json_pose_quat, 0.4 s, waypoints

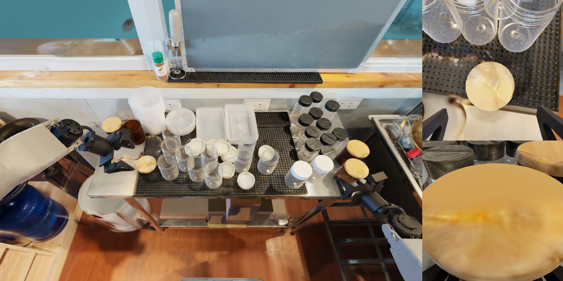R 478 -419 27, 91 28 -31, 30 -96 0, 62. L 516 342 92, 10 -58 -81, -99 -17 -1, 87. Base. Head 0 55. Camera 158 60 721, 57 1 -82, 1 -100 0
{"right": {"position": [0.478, -0.419, 0.027], "rotation": [0.088, -0.801, -0.121, -0.580], "gripper": 0.062}, "left": {"position": [0.516, 0.342, 0.092], "rotation": [0.196, 0.726, -0.615, 0.236], "gripper": 0.087}, "base": [0.000, 0.000, 0.000], "head": [0.000, 0.966]}

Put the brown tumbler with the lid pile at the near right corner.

{"right": {"position": [0.478, -0.417, 0.029], "rotation": [0.088, -0.802, -0.122, -0.578], "gripper": 0.021}, "left": {"position": [0.516, 0.344, 0.090], "rotation": [0.195, 0.726, -0.615, 0.236], "gripper": 0.088}, "head": [0.000, 0.967]}
